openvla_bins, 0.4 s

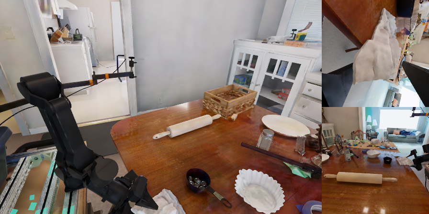R -42 316 492, 82 57 8, 53 -69 -49, 85. Camera 524, 1 -89 -46

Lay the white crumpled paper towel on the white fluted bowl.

133 107 115 123 138 107 255
